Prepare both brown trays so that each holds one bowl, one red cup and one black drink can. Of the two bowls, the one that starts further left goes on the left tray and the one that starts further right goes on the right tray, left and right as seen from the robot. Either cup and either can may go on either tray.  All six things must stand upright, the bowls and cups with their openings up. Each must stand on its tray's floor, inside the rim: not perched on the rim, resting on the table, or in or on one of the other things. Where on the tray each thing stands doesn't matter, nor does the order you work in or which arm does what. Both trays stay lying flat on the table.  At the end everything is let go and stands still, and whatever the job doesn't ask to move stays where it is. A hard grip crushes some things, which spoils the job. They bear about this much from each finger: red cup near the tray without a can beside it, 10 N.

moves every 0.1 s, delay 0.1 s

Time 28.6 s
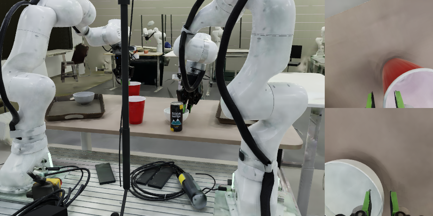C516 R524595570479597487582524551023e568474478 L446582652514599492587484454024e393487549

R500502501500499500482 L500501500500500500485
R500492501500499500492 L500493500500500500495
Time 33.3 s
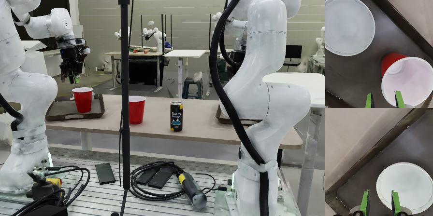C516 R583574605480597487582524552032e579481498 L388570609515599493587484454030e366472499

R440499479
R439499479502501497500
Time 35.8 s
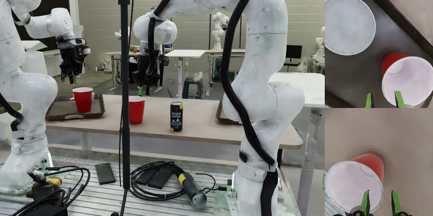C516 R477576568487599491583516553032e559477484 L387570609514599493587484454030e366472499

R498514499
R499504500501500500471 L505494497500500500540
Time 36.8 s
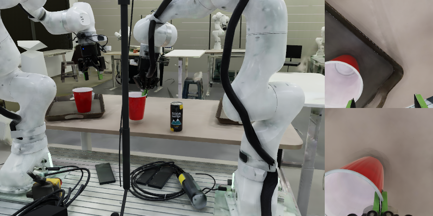C516 R480576568487599491583516553003e560476483 L419565591511599494588488453080e365474487

R560487504 L558503465502499502500
R566492504 L559503465502500503500
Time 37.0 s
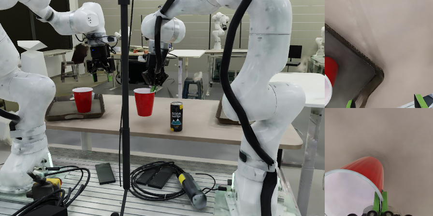C516 R490573569487599491583516553003e563475478 L431565583509599495588490454080e365474486

R566493504 L559504465502500502500
R564494504 L559503467501499503500
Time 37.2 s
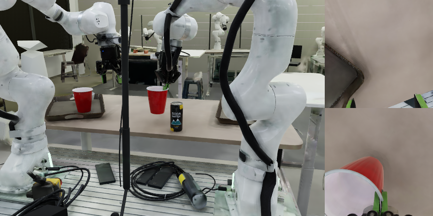C516 R505571571487599491584516553003e566473473 L443566576507600496588492453080e366474486

R564494505 L560502466501499502500
R565494505 L560502466501499502500
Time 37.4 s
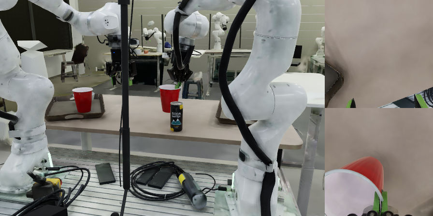C516 R518569572487599491584516553003e569472470 L456567568505600497588495453080e369473488

R565495505 L560502466502499502500
R565495505 L559503467502500502500
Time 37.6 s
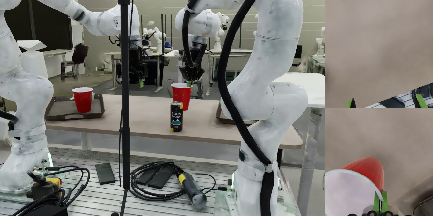C516 R532568574486599491583516553003e571472467 L468567561503600498588496453080e373472492

R565494505 L559502467501500502500
R565495505 L559503467
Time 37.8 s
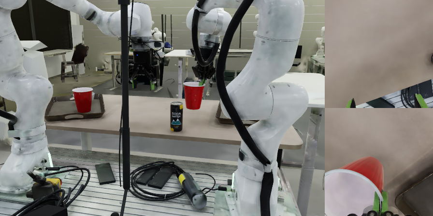C516 R545567575486599491583516553003e573472466 L480568554502600499588498453080e378472496

R565495506 L559502467501499502500
R564499506 L556502468
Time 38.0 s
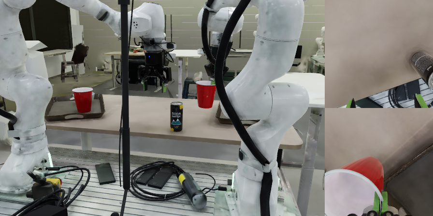C516 R559566576486599492584516553003e575472465 L492569547501600499588499453080e384472502

R565503507 L553501470
R557515507 L537501480
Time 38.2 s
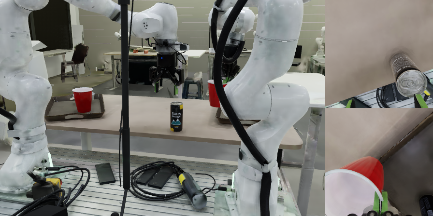C516 R573566577486599492584516553003e576472466 L504569540500600500588500453080e391473509

R549522506 L524501488
R527524504 L508499496
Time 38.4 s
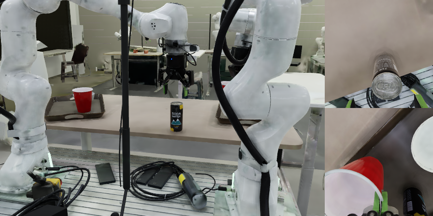C516 R585569579486599491583516553003e578472469 L511570536500600499589500453080e396475514

R511521502 L503499497
R499510501
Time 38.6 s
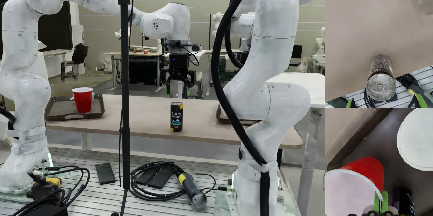C516 R590574579486599491583516553003e578473472 L513569535500600500589500454080e397476515

R499503501
hold
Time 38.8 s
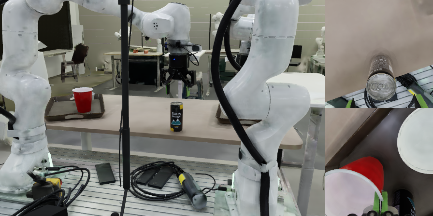C516 R590575579487599491583516553003e578473473 L513569535500600500589500454080e397476515

hold
hold
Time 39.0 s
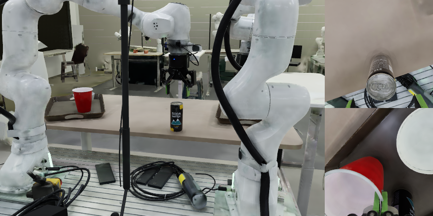C516 R590575580487599491583516553003e578473473 L513569535500600500589500454080e397476515

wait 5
R499507499 L499507504
R499513499 L499514506
R500516500 L499528506
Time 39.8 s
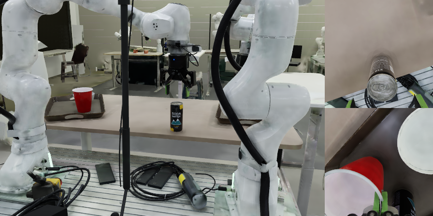C516 R589577579486599491583516553003e578473473 L512571536500600500589500454080e398476515

R500512502 L501535504
R500507502 L501528502
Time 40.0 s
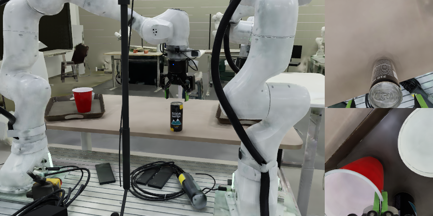C516 R589580579487599491583516553003e578473474 L512577537499600500589500454080e399476517

R500504501 L502515501
R500502501500500500526 L501503500500500500460
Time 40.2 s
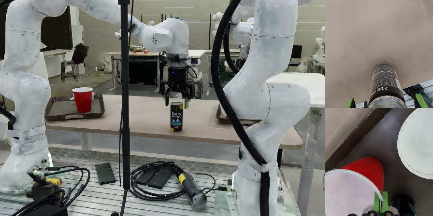C516 R589581579487599491583516553003e578473474 L512582537500600500589500454080e400477518

R501499501500500500526 L501503500500500500460
R501493502500500500524 L501503500500500500460
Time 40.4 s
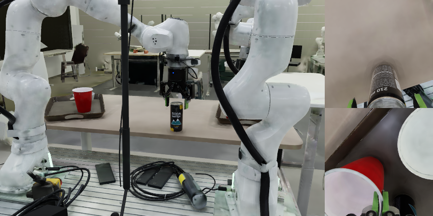C516 R589581579486599491583516553010e578473474 L512583537500600500589500454072e400477519

R502487502500500500514 L501502500500500500460
R503470502500500500540 L500493500500500500460
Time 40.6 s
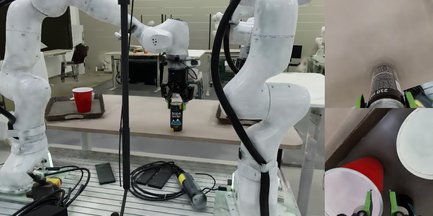C516 R590580580486599491583516553027e578473474 L512583537500600500589500454055e400477519

R505457502500500500540 L500486500500500500460
R505448501500500500540 L486479505500500500460
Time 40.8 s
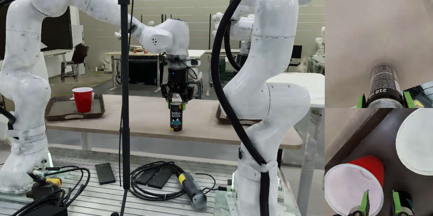C516 R590573580486599492583516553038e578473472 L512582538500600500589500454053e400477518

R503450500499500499540 L472478509499500500460
R501466500499500499533 L450483516
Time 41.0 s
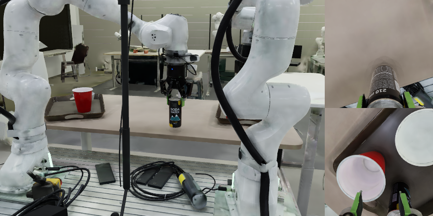C516 R591562580486599492583516553056e578472470 L509578539500600500589501454053e397476515

R500479500499500499524 L440488518
R501494500499500500514 L434492519
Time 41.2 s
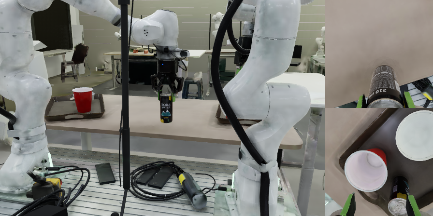C516 R591555580486599492583516553075e578472469 L498575542500600500589500454053e389473507

R501499500499500500505 L436493519
L437494519
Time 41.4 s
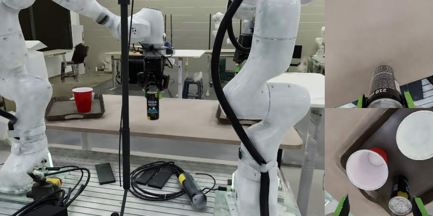C516 R591554580486599492583516553085e578472469 L485573547500600500589500454053e381472498

L437494520
L436494520
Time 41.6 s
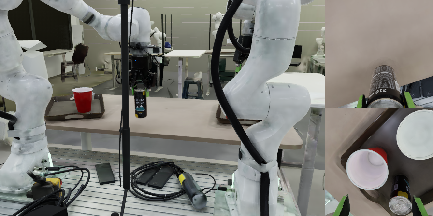C516 R591555580486599491583516553085e578472469 L471572551500600500589500454053e373473490

L436495520
L436495519
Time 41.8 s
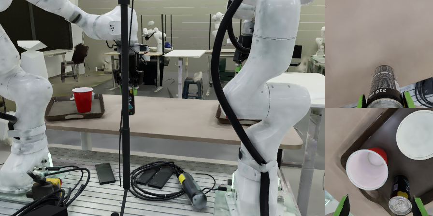C516 R591555580486599491583516553085e578472469 L458571555500600500589500454053e366475484

L437495520
L436494521
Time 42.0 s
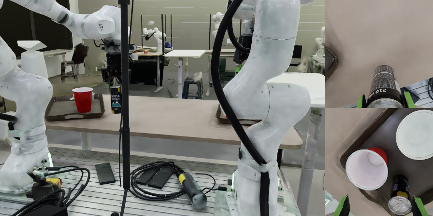C516 R591555580486599491583516553085e578472469 L445570559500600500589500454053e361477478

L436494521
L436494521
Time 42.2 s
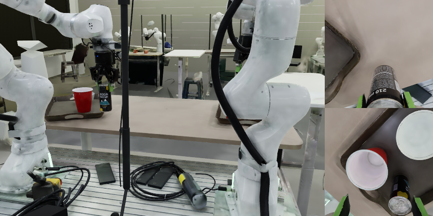C516 R591555580486599491583517553085e578472469 L432569563500600500589500454053e356480473

L436493521
L436494521
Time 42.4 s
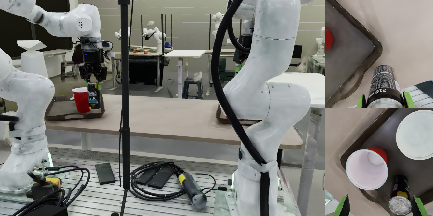C516 R591555580486599491583517553085e578472469 L418568568500600500589500454053e354483468

L435495521
L436499521
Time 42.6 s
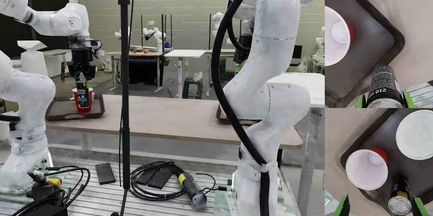C516 R591555580486599491583516553085e578472469 L405567572500600500589500454053e353485465

L435502521
L443513519
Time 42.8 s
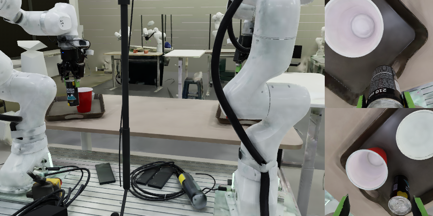C516 R591555580486599491583516553085e578472469 L392567576500600500589499454053e354486463

L450522518
L473525511
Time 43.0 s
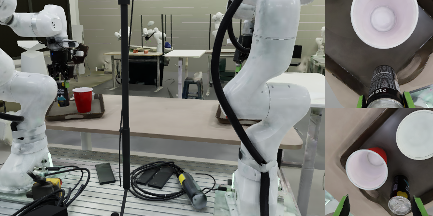C516 R591555580486599491583516553085e578472469 L380571579501600500589499454053e355485464

L488520506
L499508502
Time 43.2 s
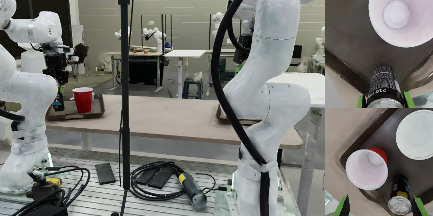C516 R591555580486599491583516553085e578472469 L375576581501600499589499454053e356484466

L498502502
L498498502
